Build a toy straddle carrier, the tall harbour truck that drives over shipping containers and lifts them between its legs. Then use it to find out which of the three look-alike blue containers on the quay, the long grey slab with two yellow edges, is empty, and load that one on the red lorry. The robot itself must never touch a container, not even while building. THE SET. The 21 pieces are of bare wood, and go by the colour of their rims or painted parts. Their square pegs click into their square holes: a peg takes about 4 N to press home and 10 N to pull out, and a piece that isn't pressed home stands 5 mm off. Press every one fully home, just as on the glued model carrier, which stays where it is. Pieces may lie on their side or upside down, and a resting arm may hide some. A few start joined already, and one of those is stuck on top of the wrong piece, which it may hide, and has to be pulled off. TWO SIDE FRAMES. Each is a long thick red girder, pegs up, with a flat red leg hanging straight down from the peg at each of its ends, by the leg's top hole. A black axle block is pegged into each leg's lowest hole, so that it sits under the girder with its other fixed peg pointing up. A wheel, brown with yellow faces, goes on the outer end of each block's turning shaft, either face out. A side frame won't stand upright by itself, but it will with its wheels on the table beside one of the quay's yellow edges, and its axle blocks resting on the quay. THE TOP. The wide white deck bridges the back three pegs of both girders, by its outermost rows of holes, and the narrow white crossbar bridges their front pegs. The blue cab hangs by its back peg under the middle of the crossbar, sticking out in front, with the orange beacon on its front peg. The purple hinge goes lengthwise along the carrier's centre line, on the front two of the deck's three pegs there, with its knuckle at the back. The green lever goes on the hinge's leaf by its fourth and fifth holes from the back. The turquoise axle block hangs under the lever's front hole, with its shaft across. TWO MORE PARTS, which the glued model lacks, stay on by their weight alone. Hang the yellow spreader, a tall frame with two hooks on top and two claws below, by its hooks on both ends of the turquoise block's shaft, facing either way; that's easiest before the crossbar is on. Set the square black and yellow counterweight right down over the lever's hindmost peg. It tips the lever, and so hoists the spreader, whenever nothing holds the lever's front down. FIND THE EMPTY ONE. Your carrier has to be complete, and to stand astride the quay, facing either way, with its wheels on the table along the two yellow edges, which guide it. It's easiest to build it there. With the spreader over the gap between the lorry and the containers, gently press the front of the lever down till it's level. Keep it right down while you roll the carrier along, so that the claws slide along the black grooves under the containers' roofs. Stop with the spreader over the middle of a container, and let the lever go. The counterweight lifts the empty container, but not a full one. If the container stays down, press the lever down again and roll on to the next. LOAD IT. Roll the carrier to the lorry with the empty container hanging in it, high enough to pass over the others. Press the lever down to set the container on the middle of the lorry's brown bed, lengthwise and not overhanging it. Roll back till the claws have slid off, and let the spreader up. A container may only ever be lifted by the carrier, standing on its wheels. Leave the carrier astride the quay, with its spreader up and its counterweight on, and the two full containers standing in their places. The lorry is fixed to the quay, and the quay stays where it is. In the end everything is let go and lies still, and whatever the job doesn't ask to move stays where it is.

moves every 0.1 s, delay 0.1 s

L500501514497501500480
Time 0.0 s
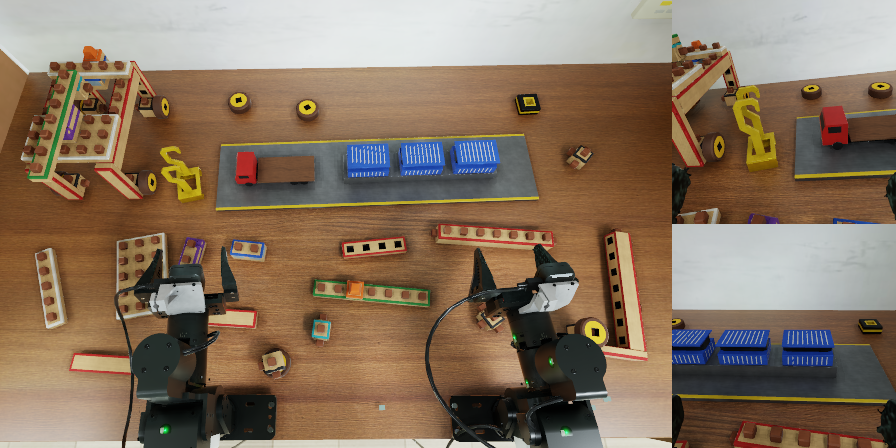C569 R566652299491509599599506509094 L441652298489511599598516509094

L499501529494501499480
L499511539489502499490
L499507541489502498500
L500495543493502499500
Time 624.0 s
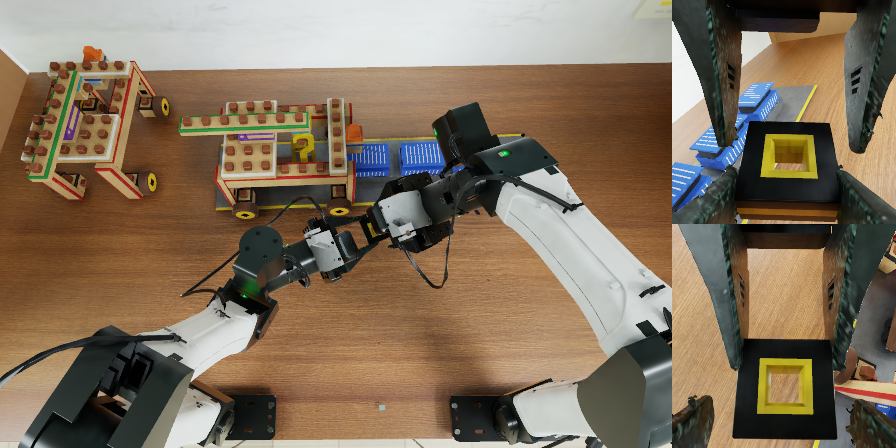C569 R517654309437578498463473589065 L512655307589514543539527412044

R501501500500500499475
R501501501500500499475
R501501501500500499488
hold
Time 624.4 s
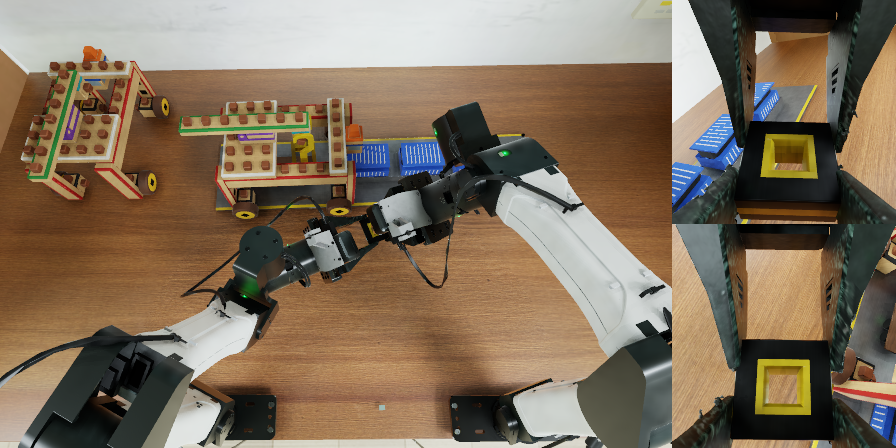C569 R517654309437578498463472589044 L512655307589514543539527412044

hold
hold
R501501501501500499522
R501501501501500499522
R501501501500500499512 L500503499
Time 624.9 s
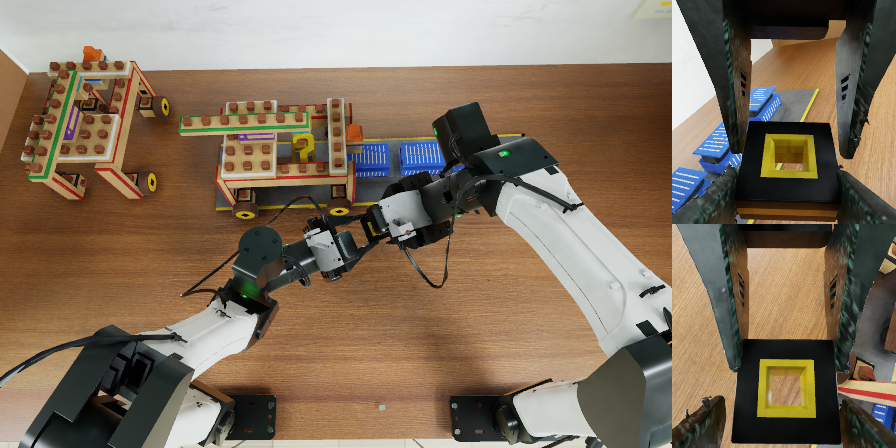C569 R517654309437578498463472589059 L512653307589512544539528412044

L500504499
L500504499
L500504499
R509489502 L500504499
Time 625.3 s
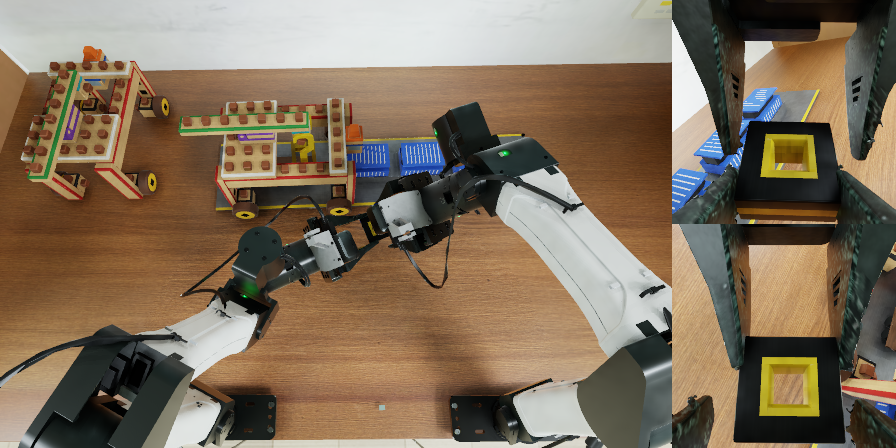C569 R518654309438578498463472589065 L512653307589512544539528412044

R518479502 L500503499
R518472511500503497500 L493488497499498500490
R515471518500505495500 L485472496500496499490
R498479525499511489500 L470465491502491496490
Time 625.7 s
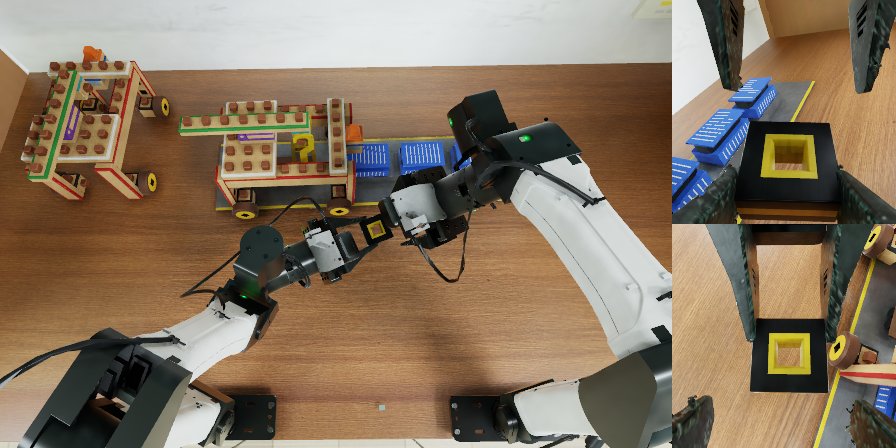C569 R522647309440580496464477590065 L512655306589517543538525411044

R487489530498517484500 L456467488504486494490
R476497534499527481460 L450482487500483495490
R471500535500534481460 L450491489497481495490
R472501537502542484460 L449487494498479494490
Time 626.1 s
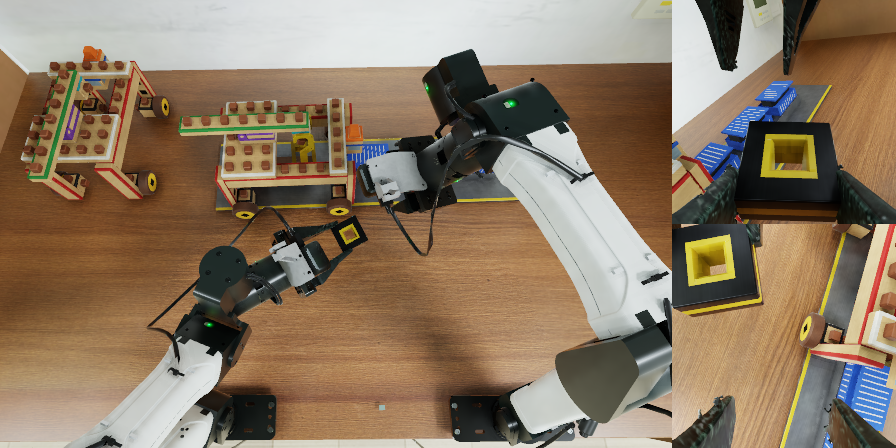C569 R516641318452588505472479594035 L499647301583513553549525417044

R472500542506547488474 L447484496499477493490
R474500541508550494489 L445479503499474492490
R475499540510551498500 L444474508500472492490
R477499538511550503500 L446478517498472492490
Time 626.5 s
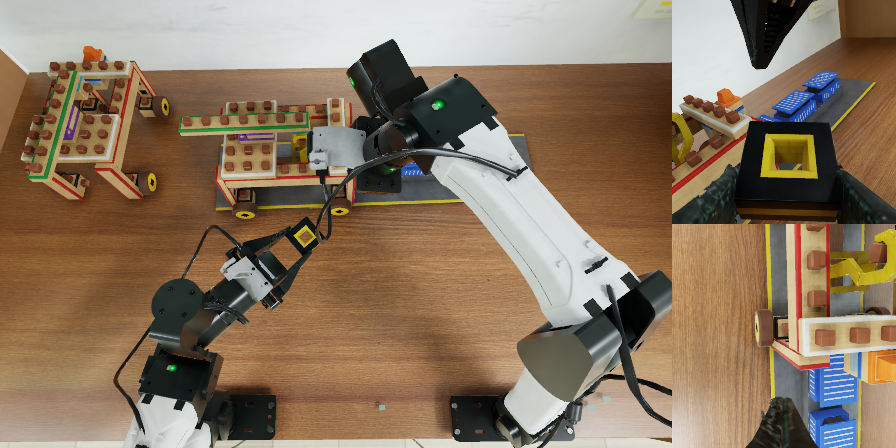C569 R504640328468591527507473596000 L483643299569511571569521430044

R477497538513549507500 L449481523496473493490
R478497536514548511500 L454478528497475493490
R479495534515547514500 L457475531498476494490
R481495532514544517500 L459474535499478494490
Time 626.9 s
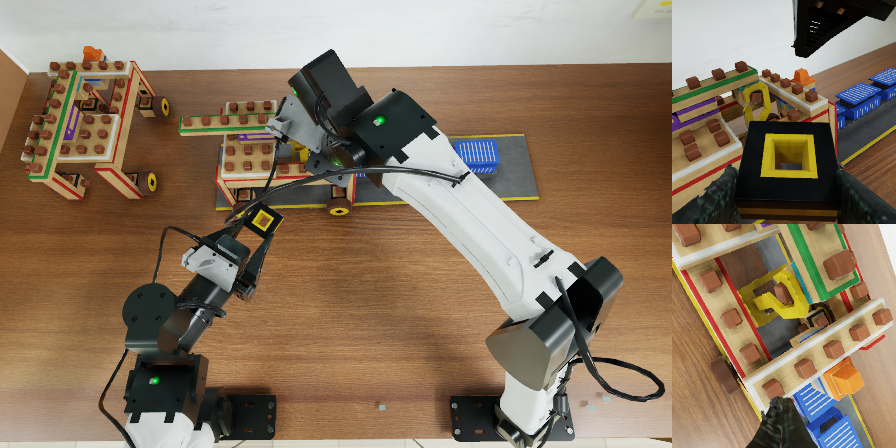C569 R494640338479583551548464580000 L468641305549513586585514449044

R483495530515541518500 L459472537500478494490
R485495527514537519500 L460471541500479495490
R486495524514534518500 L460472544499479495490
R487495522513531518500 L460470546500480495490
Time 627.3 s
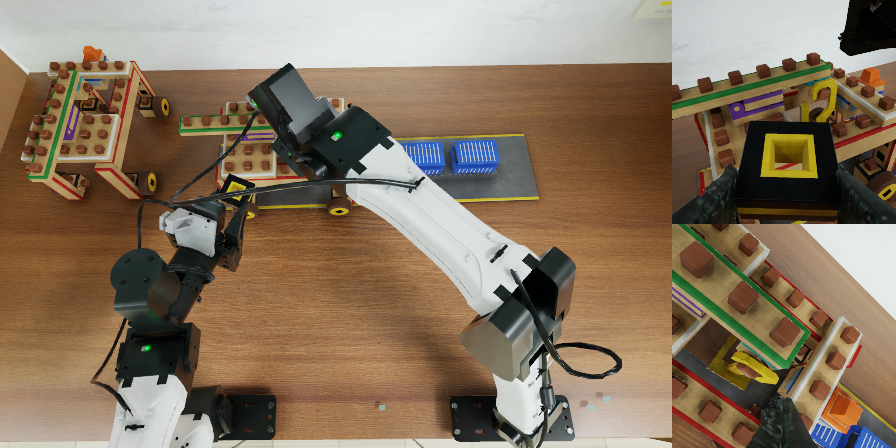C569 R486639347488571570581466548000 L457639318531520593594507468044

R488495520513528517500 L460469547501480495490
R489497519512525517500 L462471546501481496490
R489497518512524517500 L463473544501482496490
R490498516511521516500 L463474543502482496490
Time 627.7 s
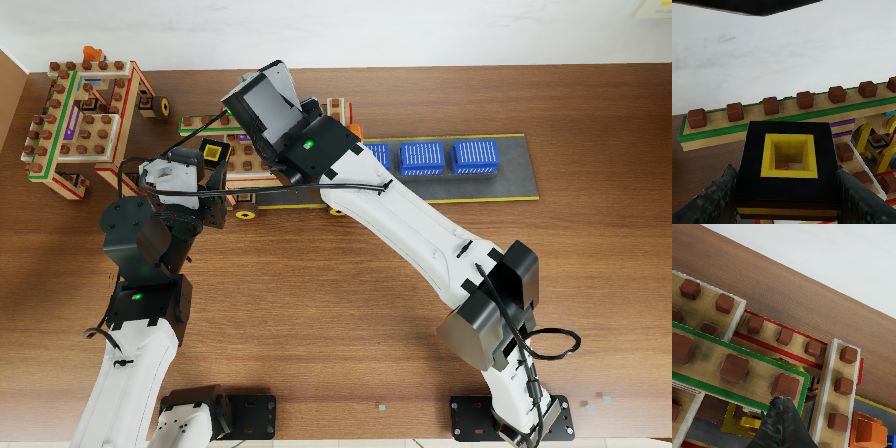C569 R481638352494562578593475527000 L449637331518524595598504481044

R491500514511519515500 L463475542502482496490
R495504508509515511500 L465479539502483497490
R499508504506512508500 L467483536502484497490
R501505502505509506500 L474498522501487498490
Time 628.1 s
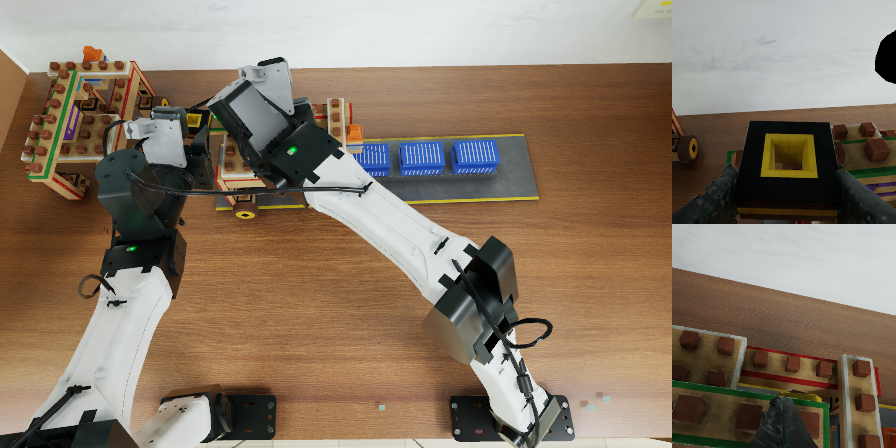C569 R478638356498554584598486511000 L441635345505527596600502494044

R501504502503506503500 L481511509501491498490
R501502501502504502500 L486501504503493498490
R501501500502503501500 L489494502504495498490
R500502500502503501500 L490493502503495498490
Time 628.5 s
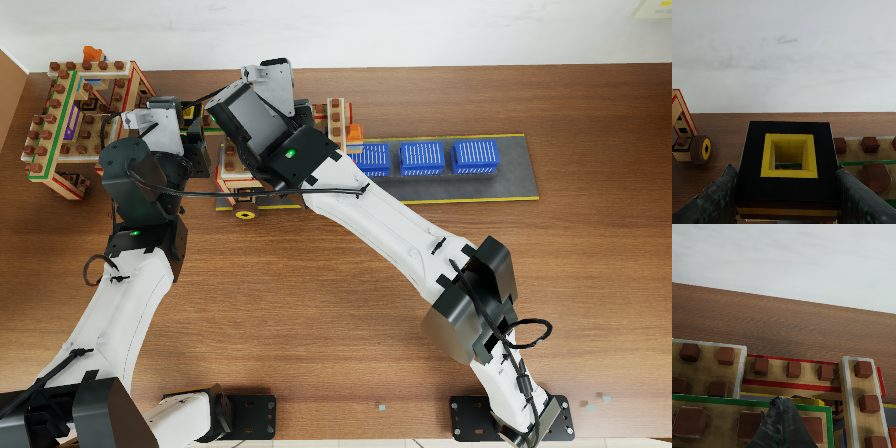C569 R478638356499552585599490507000 L437637349500527596600502499044

R500502500502503501500 L491493501502496499490
R501502500502503500500 L491495501502496499490
R501502500502503500500 L491495501502496499490
R501504500 L491495501502496499490
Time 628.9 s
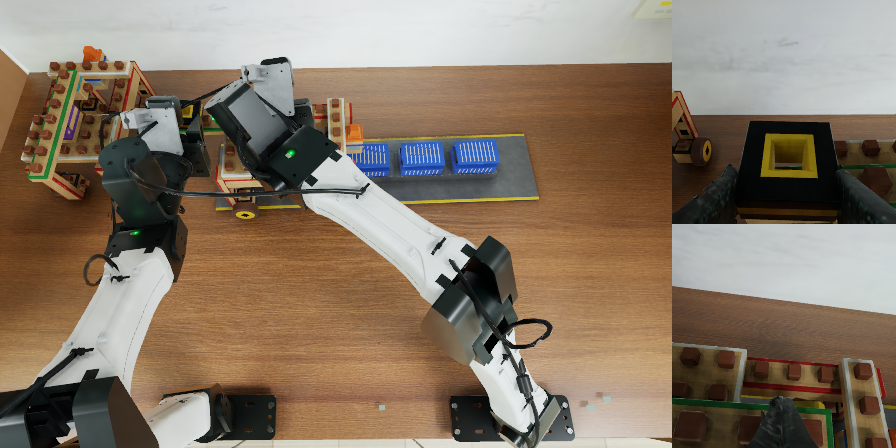C569 R478637357500551586599491505000 L437637349500526597600502500044

R500504499 L491495501502496499490
R500503500 L492495501502496499490
R500503500 L495496501501497499490
R500503500 L497497501
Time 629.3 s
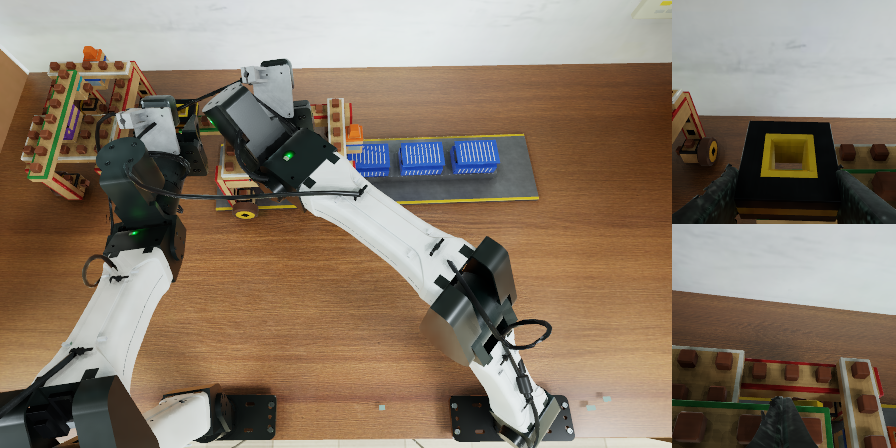C569 R478637356502550587599490504000 L435636349497525597600501503044

R500504500 L499497501
R499503500 L500497501
L500497501
L500497501
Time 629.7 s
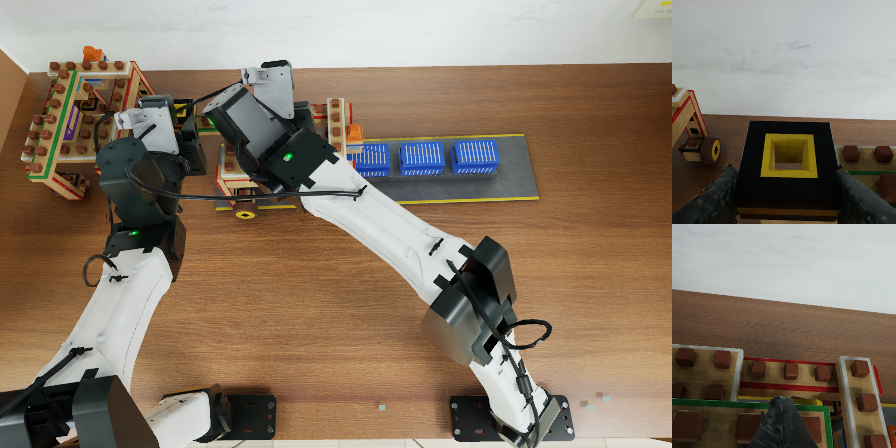C569 R478638356502550586599490504000 L435636349496525597600501504044

L501497501
L501497501
L500497501
L500497501
L500498501
L501499500
hold
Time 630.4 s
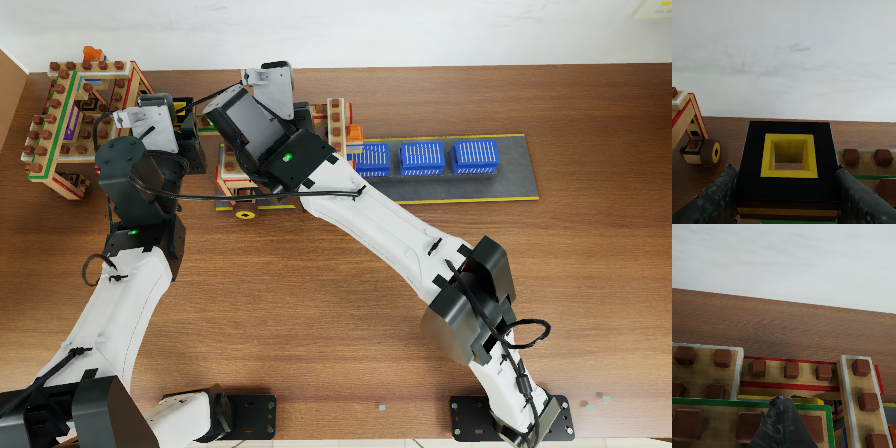C569 R478639356502550586599490504000 L435635349496524597600501504044

hold
R502501502500500501500
R504503504501500502500
R504506503
R505506501
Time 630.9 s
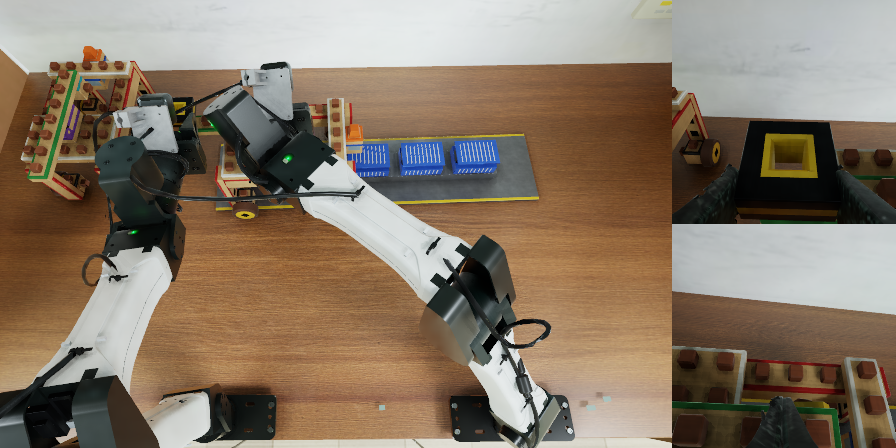C569 R478640357501550587600491504000 L435635349496524597600501504044

R504500501
R504499501
R504499501
R504499500
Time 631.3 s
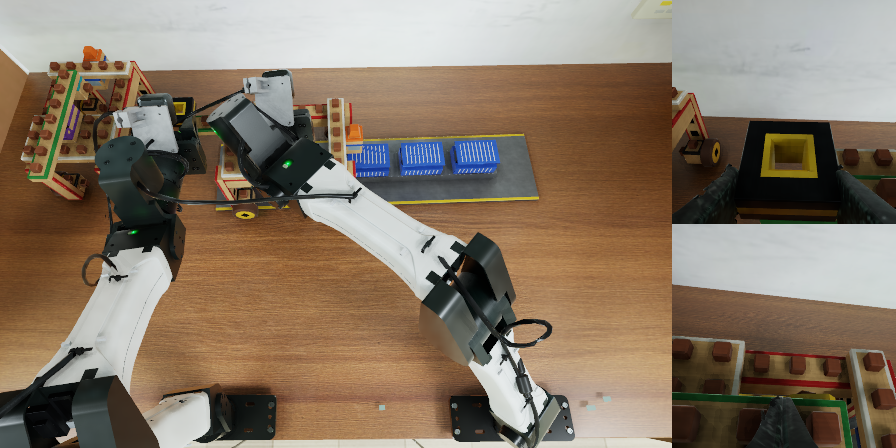C569 R478643357502550587600491503000 L435635349496525597600501504044

R504499500
R504501499
R504503499
R504505499
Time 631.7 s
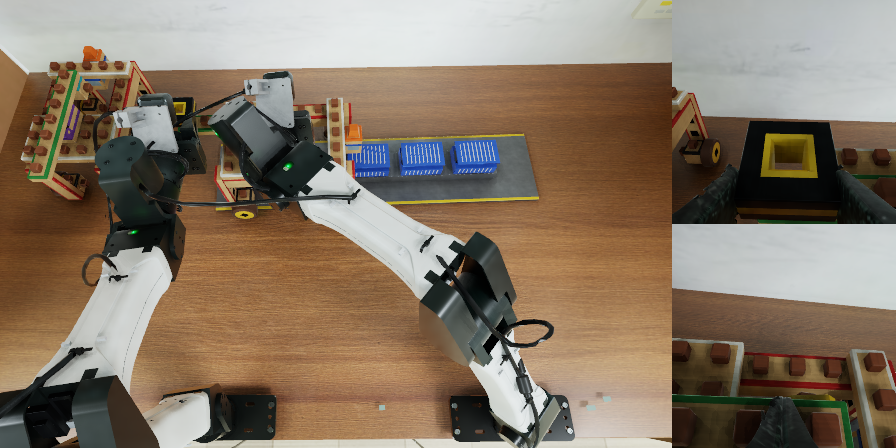C569 R478644357502548588600492503000 L435635349496525597600501504044

R504505499
R504505498497499500500
R504505498497499500500
R504505498497499500500
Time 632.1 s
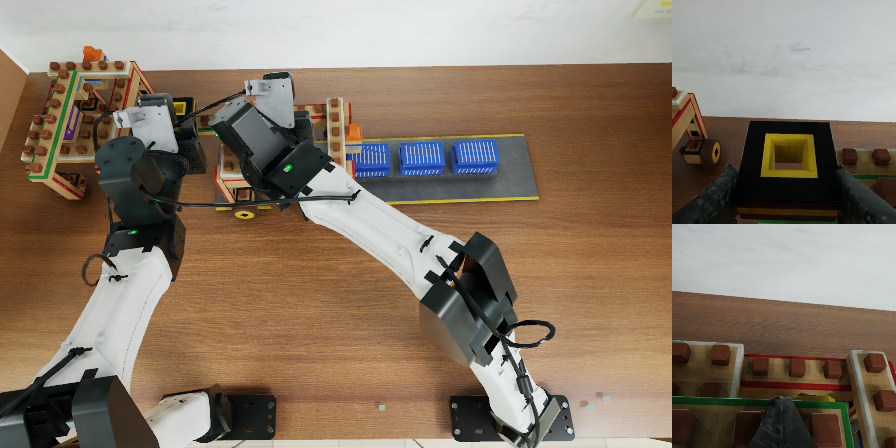C569 R478644357502548588600492502000 L435635349496525597600501504044

R504505498497499500500
R504505498497499500500
R503505498497499499500
R503505499
R502504499
R502503499
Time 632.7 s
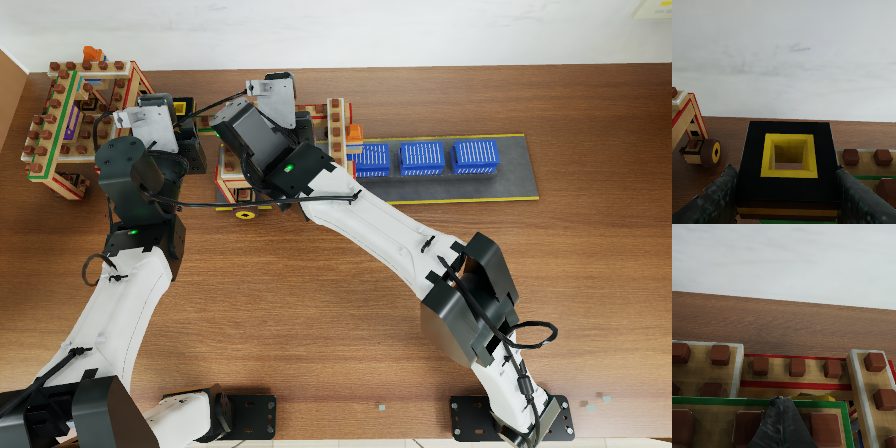C569 R478644357502548588600493502000 L435635349496525597600501504044

R502503499
R502503500
R501503500
R501503500
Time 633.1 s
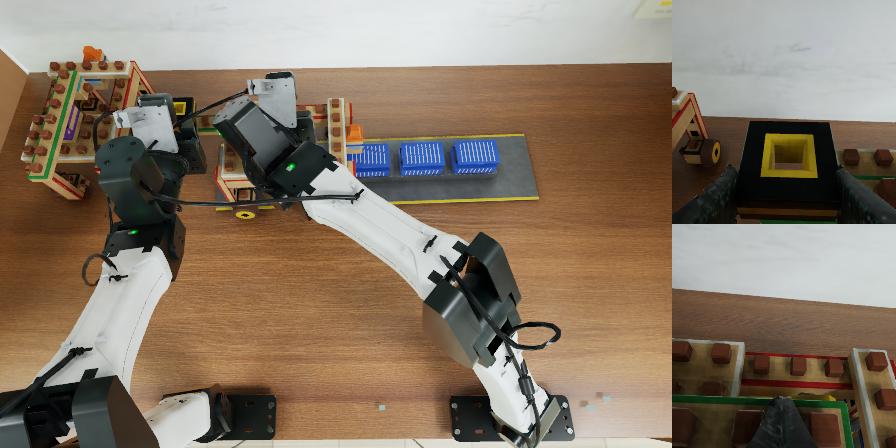C569 R478644357501549587600493503000 L435635349496525597600501504044

R501503500
R500502500
R500502500
R500502500
R499502500
R499502500
R499502500
R499502500 L501500501501501499490
R499502500 L501501502
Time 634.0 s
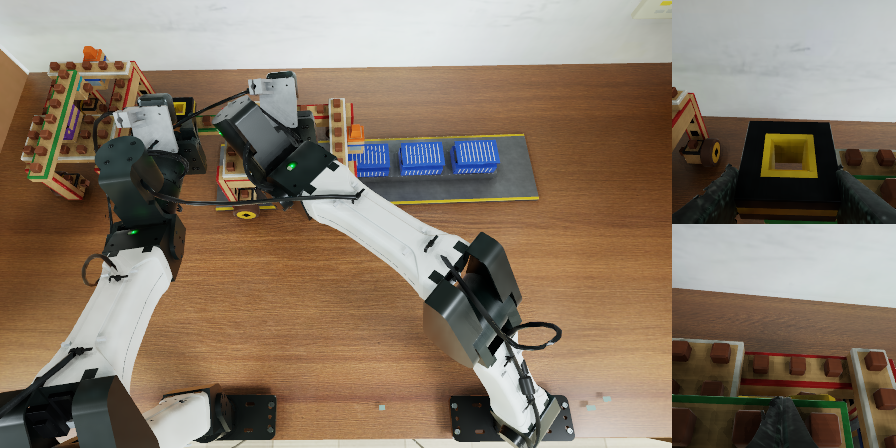C569 R479644357501549587600493503000 L435635349496525597600501504044

R499502500 L502503502500501498490
R499502500 L501504502
R499502500 L501505502
R499502500 L501505502
R499502500 L501505502
R499502500 L501505502
R499502500 L501505502
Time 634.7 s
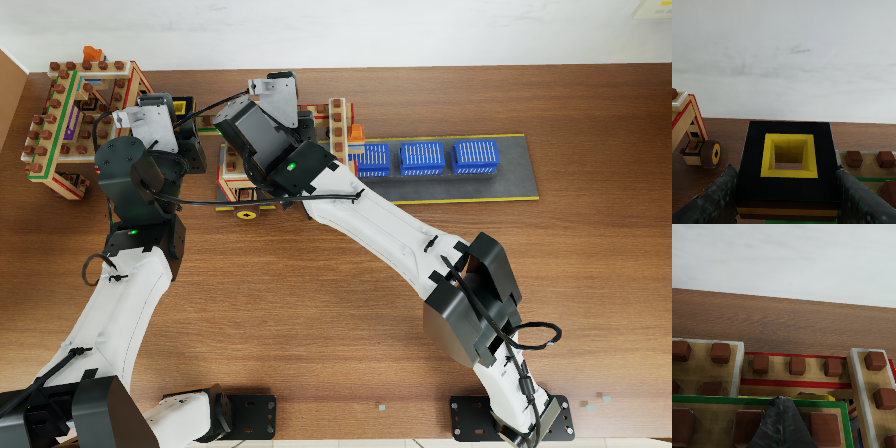C569 R479644357501549587600493503000 L435635349496524597600500504044

R499502500 L501505501
R499502500 L501504501
R499502500 L501502500
L501502500
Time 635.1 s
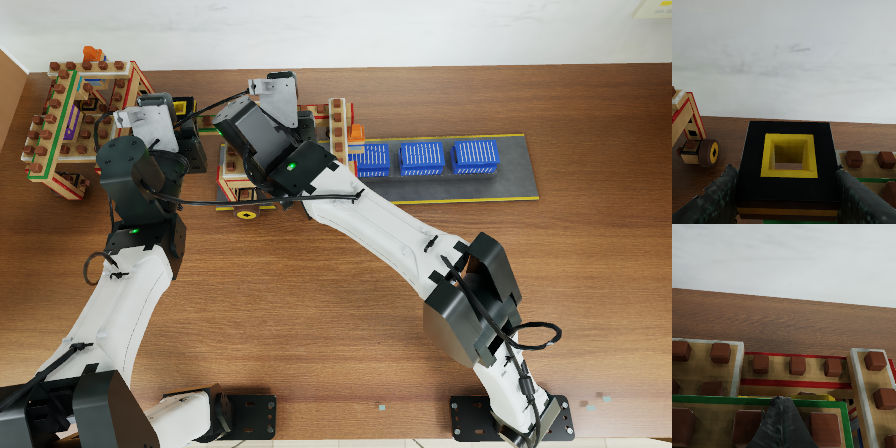C569 R479644357501549587600493503000 L435636350496524597600499504044

L501502500
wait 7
L500502499499500500490
L500504498
L500505499498500500490
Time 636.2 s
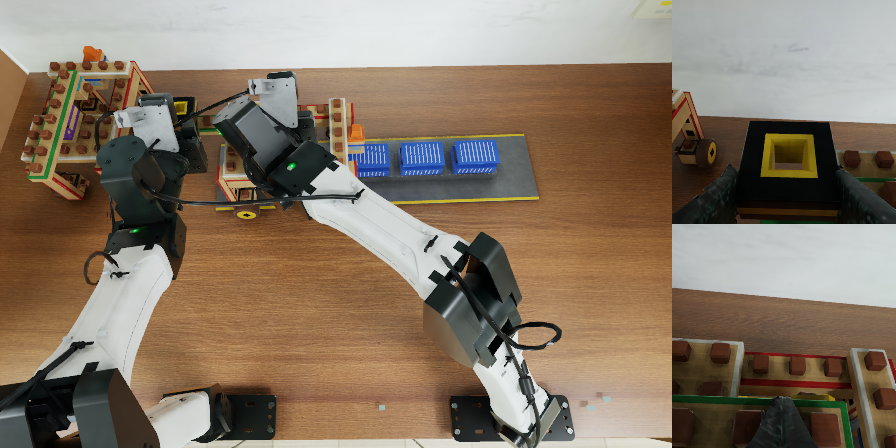C569 R479644357501549587600493503000 L435636350497524597600499503044

L500505499
L500504500498500500490
L500505500
L500505500
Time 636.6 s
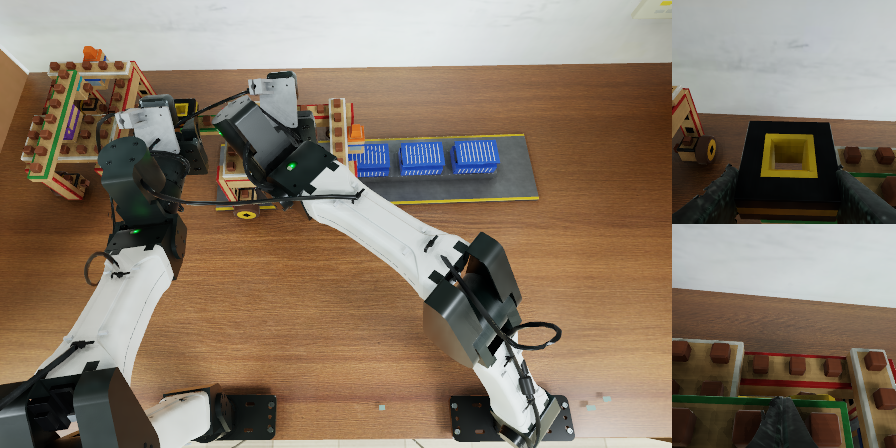C569 R479644357501549587600492503000 L435637350497525597600499504044

L500504500498500500490
L500504499
L500503500
L500504500498500500490
L500505500
L500504499
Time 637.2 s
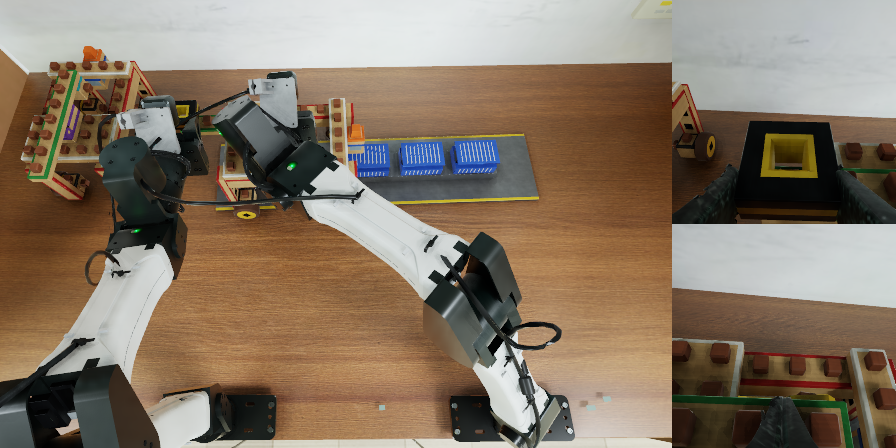C569 R479644357501549587600492503000 L435638350497527596600499504044

L500503500498500500490
L500504499
L500505500497500500490
L500504500
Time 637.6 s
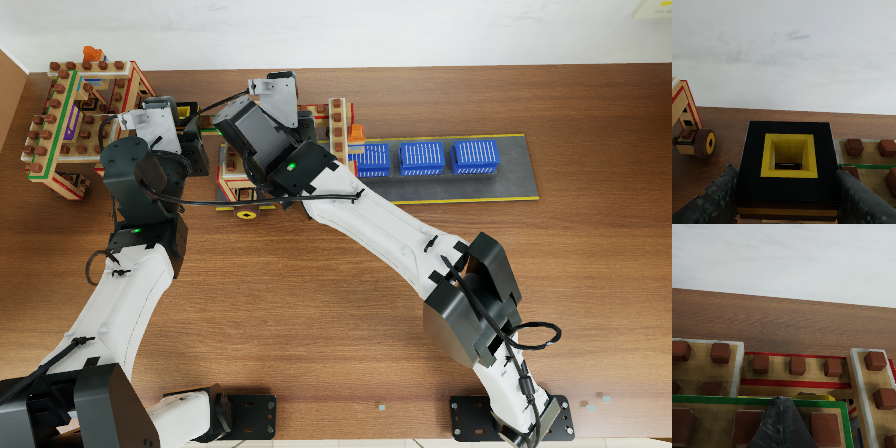C569 R479644357501549587600492503000 L435639350497528596600499504044

L500504500
L500505500
L500506500497501500490
L500506500
L500505500
L500505500
L500505500
L500505500
L500504500
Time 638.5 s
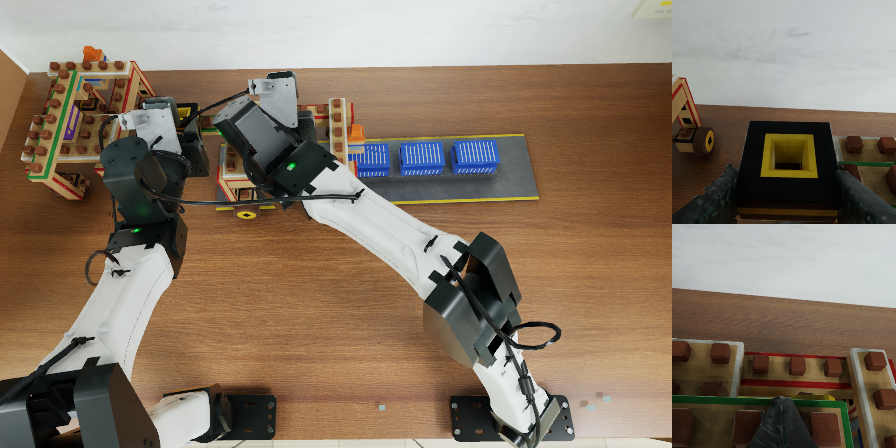C569 R479644357501549587600492502000 L435639350497528596600498503044

L500504500
L500504500
L500504500
L500504500
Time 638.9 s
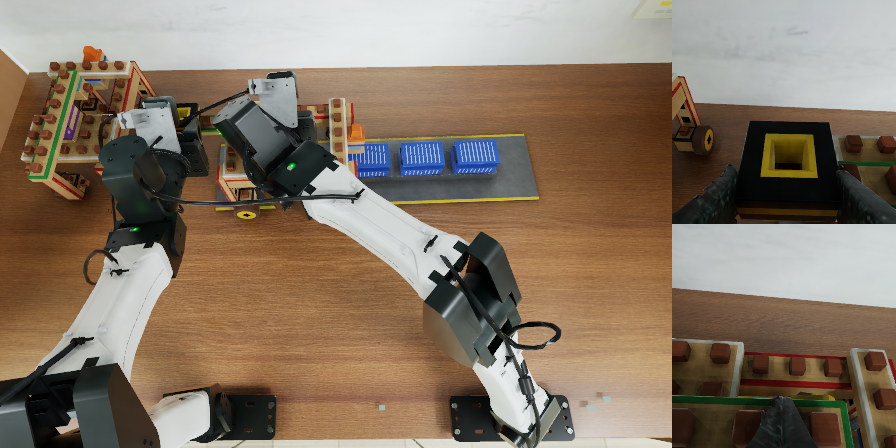C569 R479644357502549587600492502000 L435640350498529596600498503044

L500504500
L500504500
L500503500
L500503500
L500503500
L500503500
hold
L500502500
L500502500
L500502500
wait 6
L500505499
L500508498
L500509498
R500502500 L500502498
L500502498
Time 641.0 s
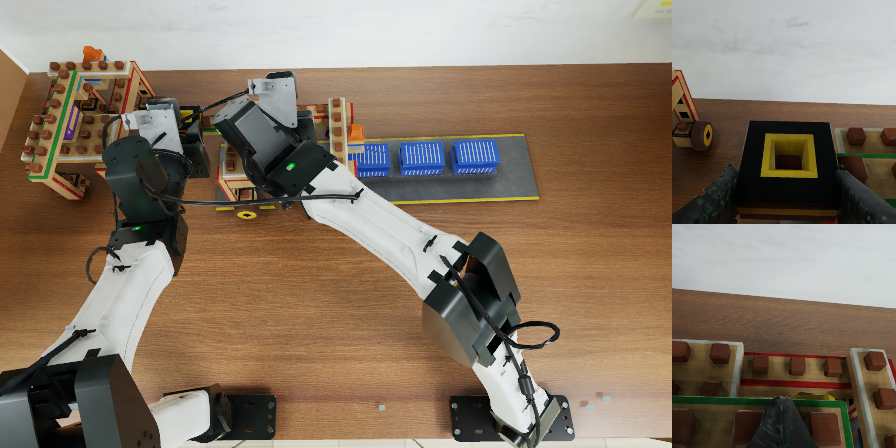C569 R479644357502549587600492502000 L435642350498530595600499502044

L500501498
hold
hold
hold
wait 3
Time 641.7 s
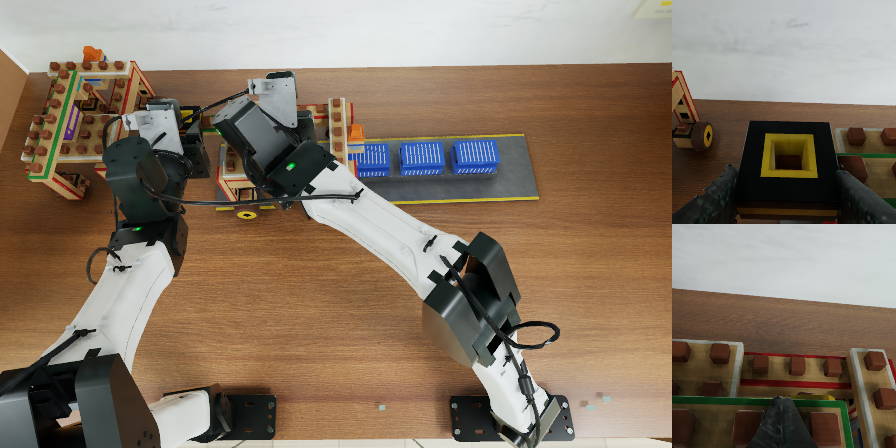C569 R479644357502549587600492502000 L435642350498530595600499502044

hold
hold
hold
L500500500500500500508
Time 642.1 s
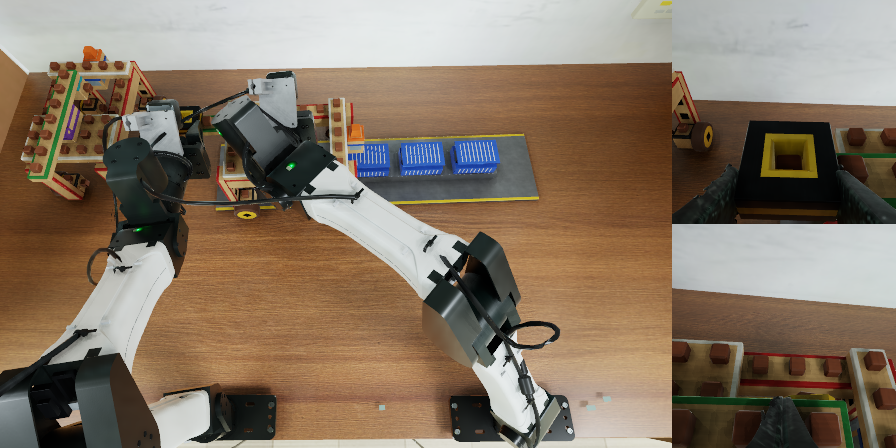C569 R479644357502549587600492502000 L435642350498530595600499502044

hold
L500500500500500500517
L500500500500500500516
L500494502501500500509
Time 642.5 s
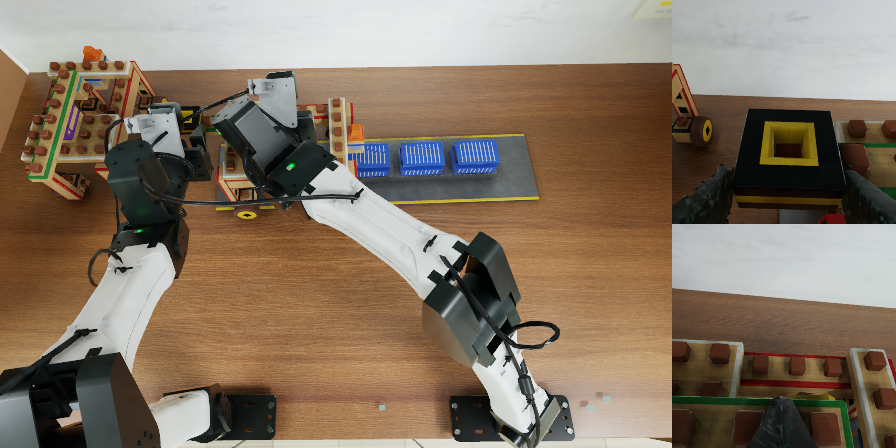C569 R479644357502549587600492502000 L435644349498532595600499502055

L500491503
L499490503
L500491503
L500482490504500501500
L500473476505500501500
L503472459505502496500
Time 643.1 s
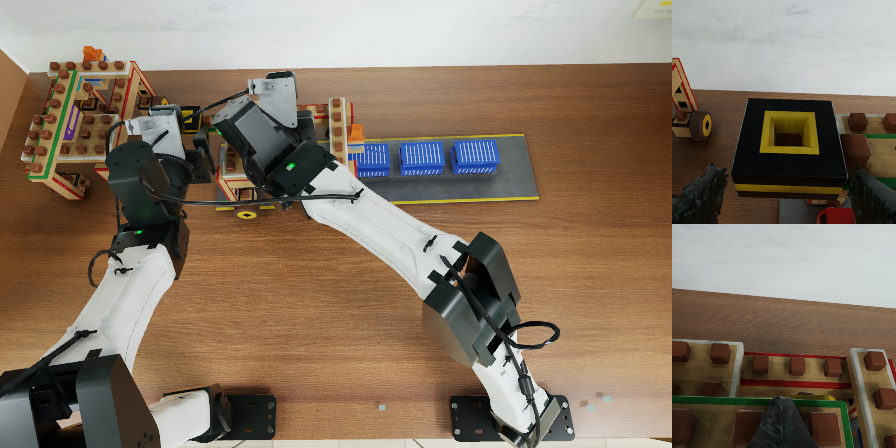C569 R479644357502549587600492502000 L435644348498533595600499503059

L505477449504504492500
L509490443502507483500
L515497440500509476500
L519500443500510472500
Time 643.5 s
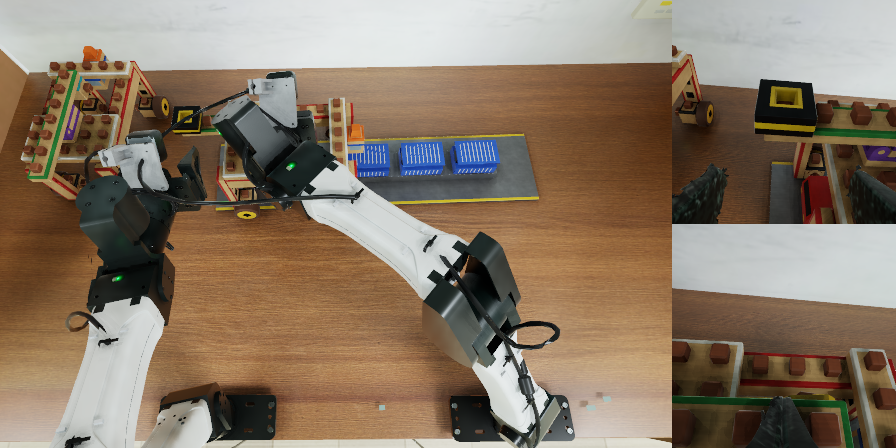C569 R479644357502549587600492502000 L436637331503531595599489501059

L522498448501511471500
L521499455500510473500
L521501459499509475500
L519500466500508479500
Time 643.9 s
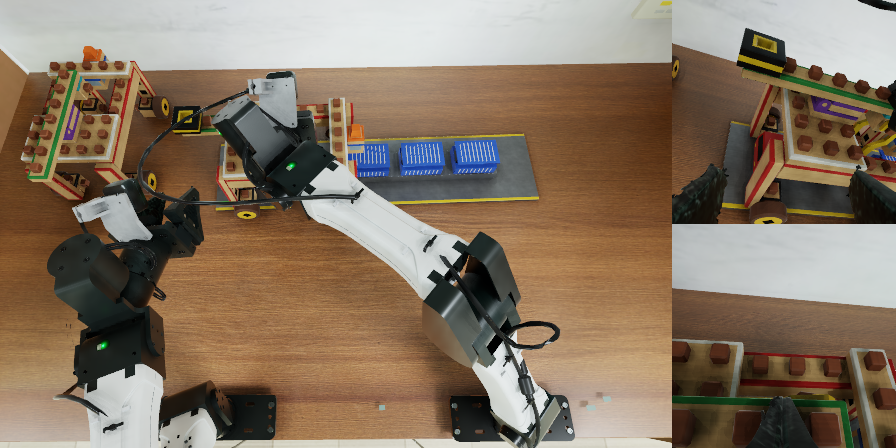C569 R479644357502549587600492502000 L440637313517529594591460495059

L516501470500507481500
L512505483499505486500
L508507493498504491500
L506506497498503495500
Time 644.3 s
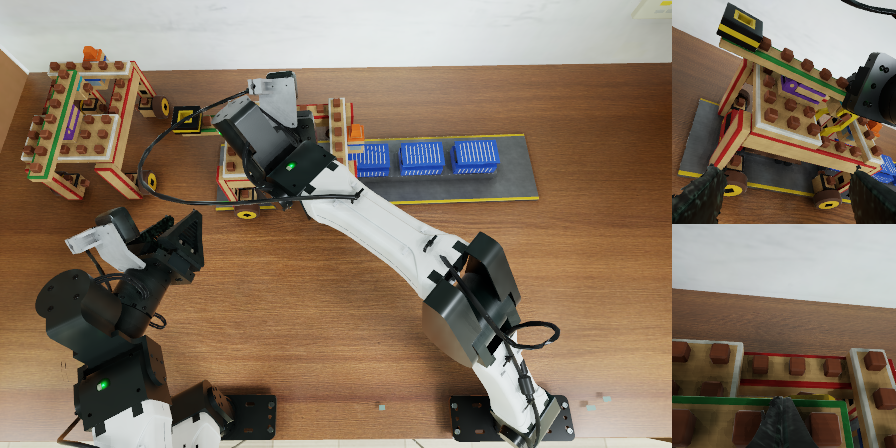C569 R479644357502549587600492502000 L443636306524525594585448492059

L503507498498502497500
L502506499
L501506499
L500506499
